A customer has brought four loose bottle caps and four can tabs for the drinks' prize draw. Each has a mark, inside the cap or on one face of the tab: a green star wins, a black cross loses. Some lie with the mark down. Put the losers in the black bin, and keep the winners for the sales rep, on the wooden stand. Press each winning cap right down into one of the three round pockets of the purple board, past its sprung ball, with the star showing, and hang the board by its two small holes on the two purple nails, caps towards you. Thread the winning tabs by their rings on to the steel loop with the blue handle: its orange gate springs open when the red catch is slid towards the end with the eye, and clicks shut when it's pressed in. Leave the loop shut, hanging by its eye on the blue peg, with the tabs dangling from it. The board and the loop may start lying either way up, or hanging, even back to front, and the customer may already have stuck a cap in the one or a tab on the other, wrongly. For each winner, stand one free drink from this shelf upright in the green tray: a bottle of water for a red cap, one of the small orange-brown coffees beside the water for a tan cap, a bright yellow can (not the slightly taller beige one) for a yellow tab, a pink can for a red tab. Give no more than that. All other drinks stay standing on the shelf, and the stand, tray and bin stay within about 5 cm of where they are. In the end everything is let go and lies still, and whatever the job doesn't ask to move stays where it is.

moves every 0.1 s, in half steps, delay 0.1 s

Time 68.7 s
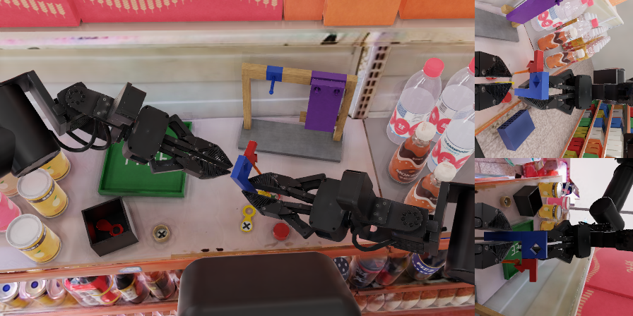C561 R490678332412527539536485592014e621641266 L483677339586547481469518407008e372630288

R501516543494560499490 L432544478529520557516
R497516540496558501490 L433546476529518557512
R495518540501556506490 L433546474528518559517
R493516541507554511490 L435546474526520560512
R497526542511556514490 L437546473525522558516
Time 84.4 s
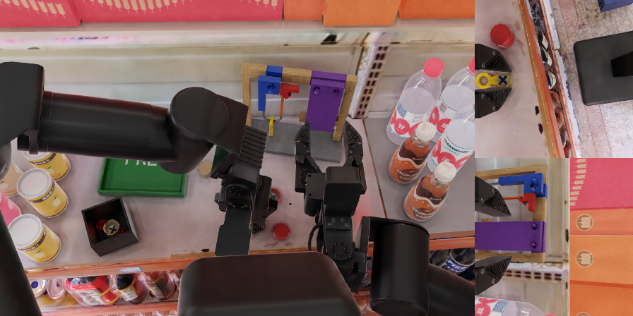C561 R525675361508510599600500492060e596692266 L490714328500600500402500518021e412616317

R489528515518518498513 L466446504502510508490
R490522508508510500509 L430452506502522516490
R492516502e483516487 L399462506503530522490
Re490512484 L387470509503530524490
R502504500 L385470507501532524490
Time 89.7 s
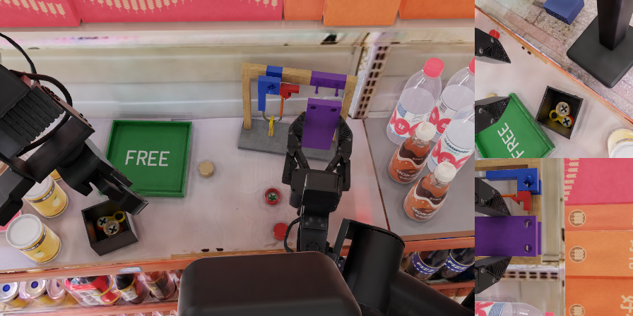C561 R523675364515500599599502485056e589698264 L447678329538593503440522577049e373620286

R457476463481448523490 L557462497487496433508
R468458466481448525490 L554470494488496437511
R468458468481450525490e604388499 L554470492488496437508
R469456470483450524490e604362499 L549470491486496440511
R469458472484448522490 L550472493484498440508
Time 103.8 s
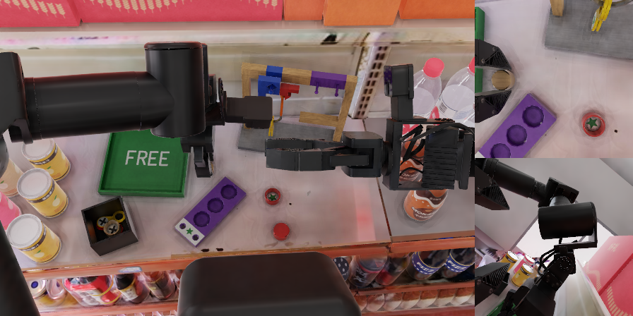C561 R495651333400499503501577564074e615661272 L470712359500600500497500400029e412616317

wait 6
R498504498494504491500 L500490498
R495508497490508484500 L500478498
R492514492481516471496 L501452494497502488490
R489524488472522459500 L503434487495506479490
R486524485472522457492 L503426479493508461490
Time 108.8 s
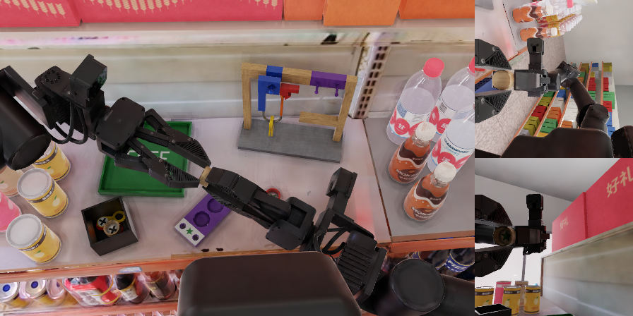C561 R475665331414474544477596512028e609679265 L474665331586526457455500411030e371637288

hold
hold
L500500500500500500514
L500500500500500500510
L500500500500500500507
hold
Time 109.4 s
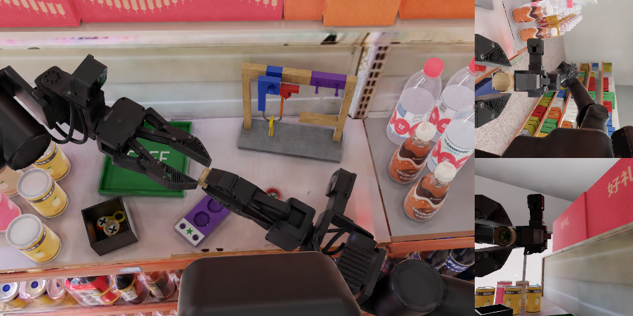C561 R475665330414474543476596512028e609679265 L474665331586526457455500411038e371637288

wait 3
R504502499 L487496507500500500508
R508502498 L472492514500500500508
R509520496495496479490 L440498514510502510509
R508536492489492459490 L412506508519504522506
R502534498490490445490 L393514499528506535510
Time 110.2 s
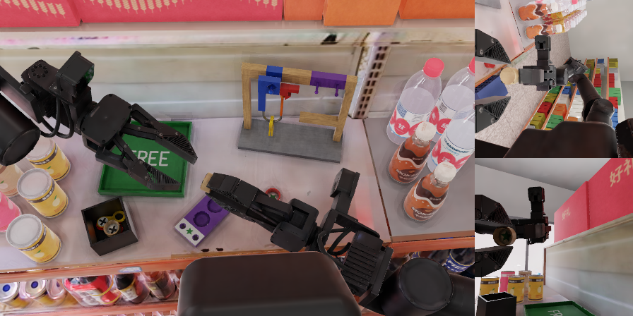C561 R476669329411485543487599507029e611675266 L466665331583533455452500412047e370636286

R490536502488488437490 L385522489536510543508
R487528505490488437490 L382522484539510545512
R483524506490488437490 L383522481537510545508
R481522506490486437490 L383524479537512545511
R479524509488486439490 L383524479539512545508
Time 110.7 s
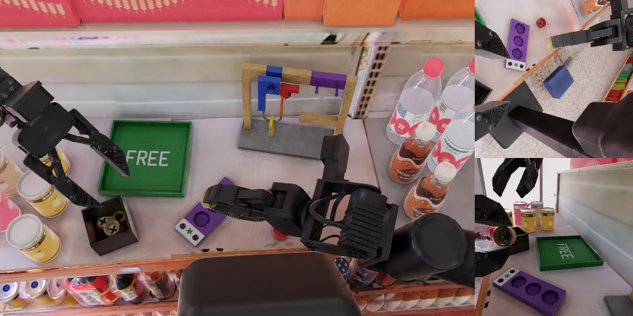C561 R475683329415541532541591494029e610669277 L438673328559571463443504418060e365634274

R477528509488486437490 L383524479537512545512
R477530507488486437490e393452626 L385526479537512545509
R475530508488486437490e385430616 L386526478537512545512
R480536511487486433490 L388526478534512544508
R480536511486486436490 L412530475522508534507
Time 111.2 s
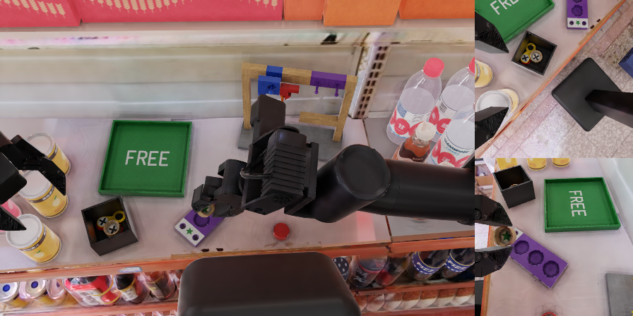C561 R472695330457590512589544491029e582659309 L404681323514599492430504429077e360638256

R479538509486488436490e364386561 L444522478513504522500
R483528506491492451490e394386540 L474508492506502509500
R496514519500494465490 L493502495
R500510510498498482490
R501504506501500494490
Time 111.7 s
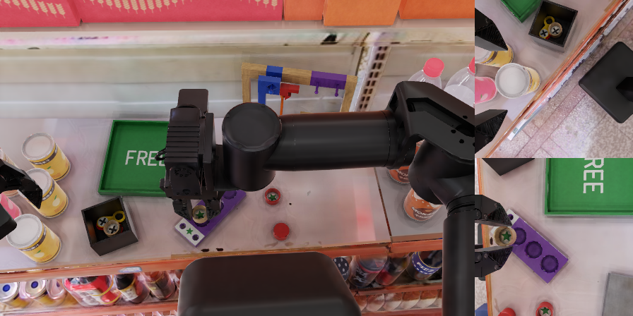C561 R468702331498600499600502497029e556640321 L394684321500600500427500431081e360639247

R502500500
hold
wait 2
R500510500 L500514500
R498518500 L500528500
R498532500 L498544498
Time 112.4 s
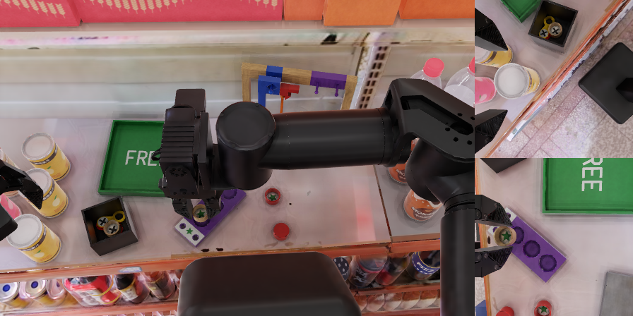C561 R469703332500600500600500497029e554639321 L394686321501600501427501431081e360639246

R498544498 L500552498
R500536498 L499554496
R500524498 L499552496
R498518500 L499540496
R500520498 L501528496
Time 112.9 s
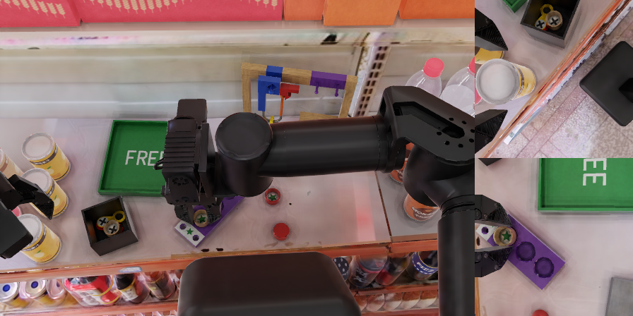C561 R468710332500600500600500497029e554642321 L394698321501600501427501431081e360640245

R500516498 L500514498
R500514498 L500504498e500488498
R500514498 L498500500500500502464e500488500
R500514498 L499504496498500500464
R502514498 L502502498500500500471
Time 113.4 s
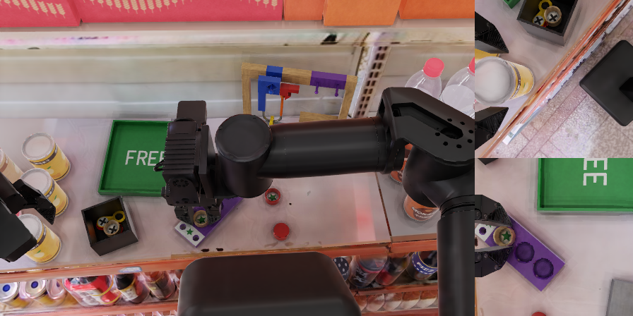C561 R468711332500600500600500497029e554642321 L394700320500600500427500431067e360638244

R501514496 L500500500500500500486
R501514496 L500500500500500500486
R502514498 L500500502500500500486
R502514498
R501514496
R502514498
R502514498
R501514496
R502514498
R502514498
R501514496
R502514498 L500492500
R502514498 L500482500
R501512496500500500514 L500458502
R501512496500500500505 L499438504
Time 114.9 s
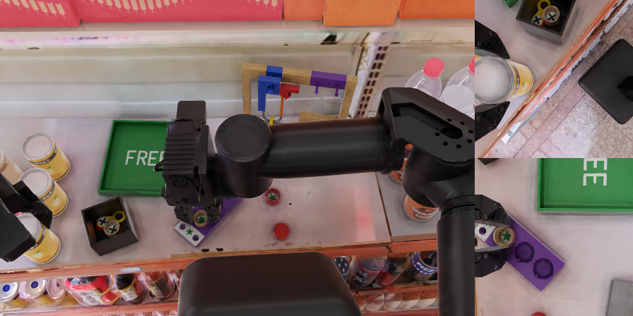C561 R468711332500600501600500497030e554642321 L394698320500600499427500431060e360638245

R501500496498500498506 L507420513504504501490
R502486500 L517410519504506501490
R498478500500500500496 L551440536504522499490
R497474503500500502495 L581474549504534499490
R498486500500500502483 L600492545500544500490
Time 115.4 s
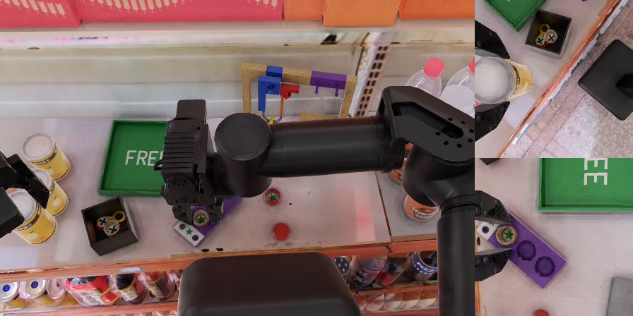C561 R468709332500600500600500497034e554642321 L401682324500600500421500439060e361637254

R498498500500500502486 L607494538500546500490
R498508500500500500490 L582498553500534500490
R498514502 L553498570500522500490
R500514500 L535500591500514500490
R500510498 L531500600500512500490
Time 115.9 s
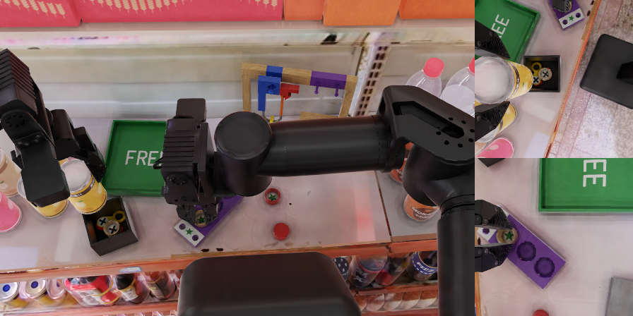C561 R468709332500600500600500497019e554641321 L420682339500600500407500464060e367635279

R500510498 L530500606500510500490
R500510498 L529498610500510500490
R500510498 L529496612502510500490e580468591
R500510498 L529494612502510502490e593464588
R500510498 L522512589502506502490
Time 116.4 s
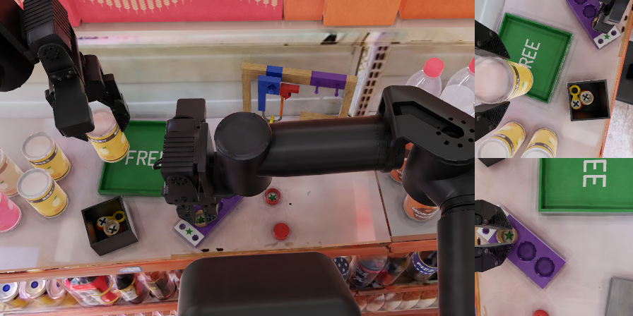C561 R468709332500600500600500497019e554641321 L426683366501600500403501474060e382632302

R500510498 L521536567500504500490
R500510498 L509548531
R500510498 L506548509e510494506
R500510498 L500526500e500484498
R500510498 L490500500
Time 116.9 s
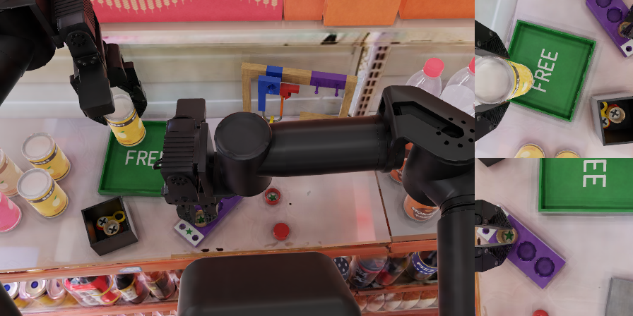C561 R468709332500600500600500497019e554641321 L430692377501600499403501477060e395632312

R500510498 L498490502
R500510498 L500494502
R500510498 L498494502
R500510498 L498494502
R500510498 L500496500
R500510498 L500496500
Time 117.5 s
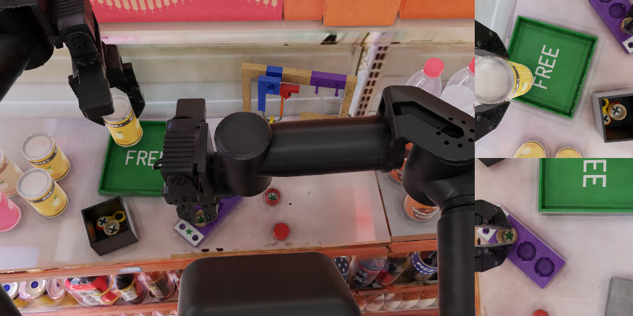C561 R468709332500600500600500497019e554641321 L429692378500600499403500476060e395631312

R500510498 L500494500
R500510498 L500494502
R500510498 L500494502
R500510498 L498496500
R500510498 L500496500
R500510498 L500496500
R500510498 L498496500
R500510498 L498494502
R500510498 L498494502
R500510498 L498496500
R500510498 L500496500
R500510498 L500496500
R500510498 L500496500
R500510498 L500496500
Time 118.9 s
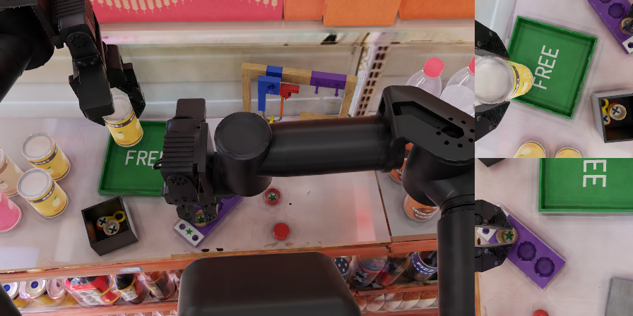C561 R468709332500600500600500497019e554641321 L430692377500600499403500477060e395631312

R500510498 L498496502
R500510498 L498496502
R500510498 L498496500
R500510498
R500510498
R500510498 L498496502
R500510498 L498496502
R500510498
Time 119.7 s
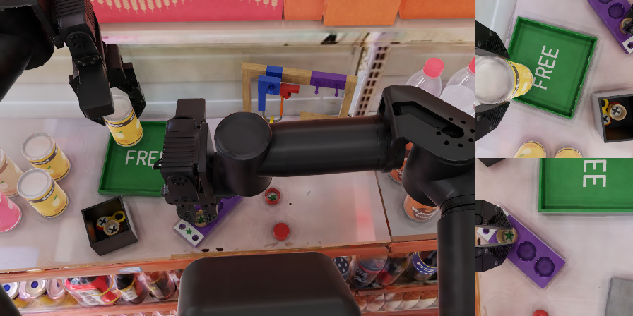C561 R468709332500600500600500497019e554641321 L430692378500600500403500477060e395630312

R500510498
R500510498
R500510498
R500510498
R500510498
R500496498 L502508500
R500482498 L502516500
R511468504508486506500 L502530498
R521458512517472513500 L502542498e498498498
R541472519524458517507 L499536496e498494498
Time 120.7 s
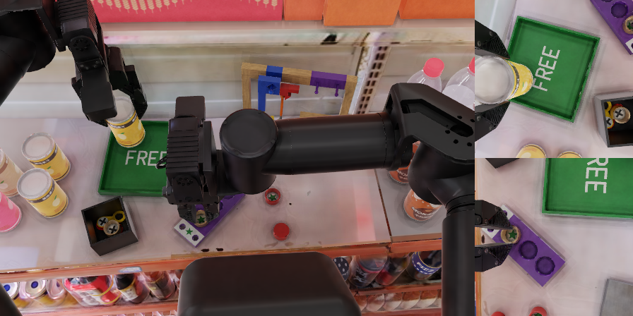C561 R470705332497600503600503504019e558639320 L430696378501600500403501477060e395631312

R550488522530448522507e601468477 L491520498
R558496520527446519510e600466469 L500510500
R564496520525444511506 L500508500
R562498521515444503509 L500508498
R562498521509444494506 L500506498
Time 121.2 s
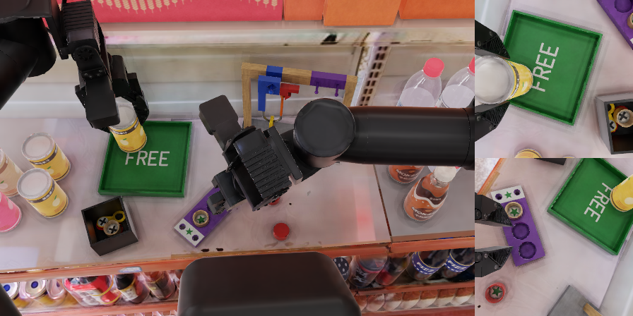C561 R480703336476595519586512549029e578634315 L430699378501600500403501476060e395631312

R558492528503444485509 L500504498
R557492524494444475506 L500504498
R553490527491446469509 L500504498e500488498
R551492525490446465506 L500504498e500488498
R533492517492460473506e433430505 L498504498
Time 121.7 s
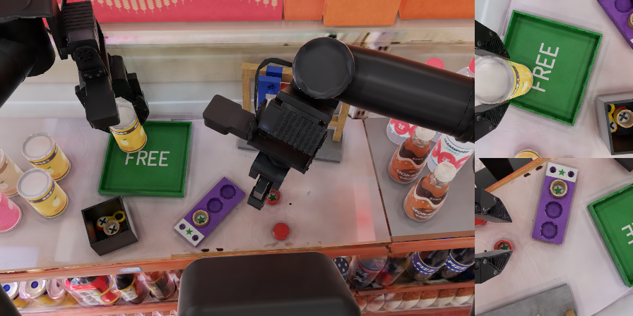C561 R498703341488599504545502589041e572627317 L430699378501600500403501476060e395630312

R527488512495470479500e454422494 L500504498
R523492509499482486500e478450493 L500504498
R511494504501492494500 L500504498
L500504498
L500504498
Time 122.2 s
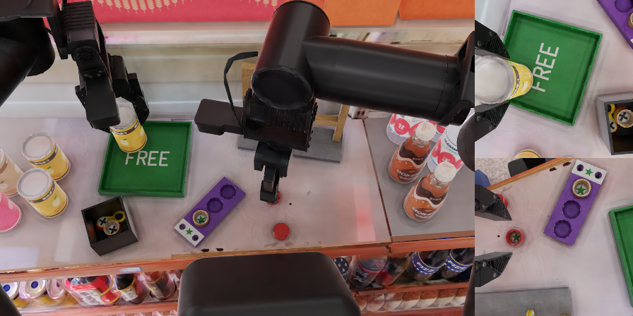C561 R502702343500600499529501596045e563617317 L430699378501600500403501476060e395629312

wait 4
R500514500
R500526500
R502544500e498494498 L500504498500500500514
R502554500e496490499
R511538504 L498502498500500500513
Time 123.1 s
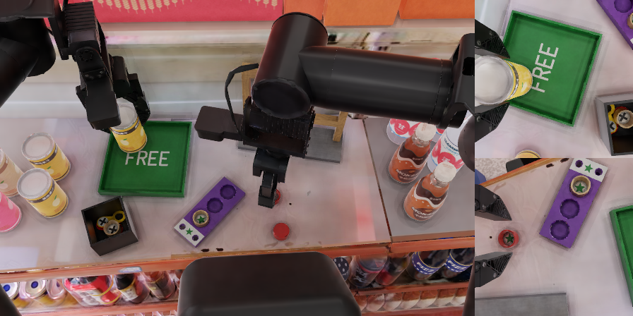C561 R501708343499600499528501596045e563617317 L430700378501600500403501477065e395629311

R506524501 L496500501500500500506
R500512500 L496474501
R500506498e490472492 L496446501
Re488464490 L499428506
R507498505 L499424506
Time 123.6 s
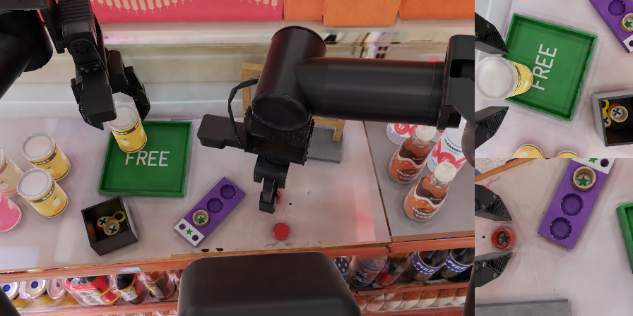C561 R502713343499600499528501596045e562615317 L430694377501600499403500477074e395627311

R504500501 L501442506e512458497
L501458506e512460497
R500502500502500500471e493486495 L493476504
R500502500502500500471e493486495 L497488503
R502500502502500498479 L498496502
